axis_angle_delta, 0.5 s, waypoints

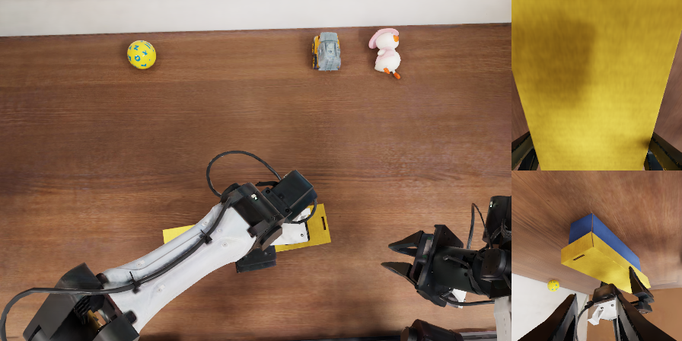R 153 -193 194, 31 56 -77, -88 47 -1, 30. L 216 37 102, 17 7 -98, -97 -15 -18, 73. Camera 33 30 896, 37 -1 -93, -3 -100 0

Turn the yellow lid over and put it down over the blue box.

right position: 0.0 0.0 0.0; rotation: 0.77 0.49 0.41 0.6
left position: 0.2 0.2 -1.0; rotation: -0.38 -0.72 0.58 0.3; gripper: 6.9
